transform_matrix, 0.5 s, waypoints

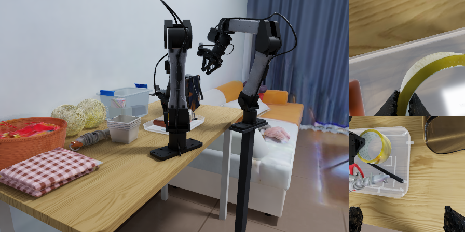R 234 -179 243, 27 43 -86, 34 -88 -33, 69. L 275 50 52, 32 5 -95, 5 -100 -3, 10. Camera -598 780 349, 72 -64 -26, -67 -75 0
right matrix: 0.901 0.338 0.273 0.234 0.200 -0.881 0.428 -0.179 0.385 -0.331 -0.861 0.243; gripper: 0.069
left matrix: 0.946 0.052 0.321 0.275 0.038 -0.998 0.050 0.050 0.323 -0.035 -0.946 0.052; gripper: 0.010

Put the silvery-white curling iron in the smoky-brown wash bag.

right matrix: 0.559 0.815 0.150 0.202 0.750 -0.575 0.327 -0.091 0.353 -0.070 -0.933 0.232
left matrix: 0.897 -0.302 0.322 0.361 -0.285 -0.953 -0.100 0.071 0.337 -0.002 -0.942 0.186; gripper: 0.000
